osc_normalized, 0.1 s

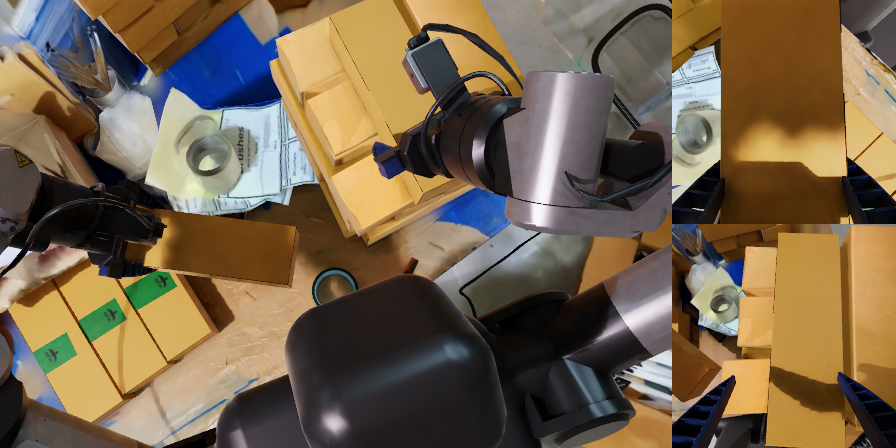R 310 -191 471, 51 8 -86, 14 -99 0, 102. L 364 213 239, -23 -41 -88, -87 49 0, 85. Camera 107 1 1145, 19 -7 -98, -37 -93 0

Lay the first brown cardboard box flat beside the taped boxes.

[-0.003, -0.018, 0.004, 0.003, -0.003, -0.010, -1.00, 0.000, 0.000, 0.000, 0.000, 0.000, 0.000, -0.40]
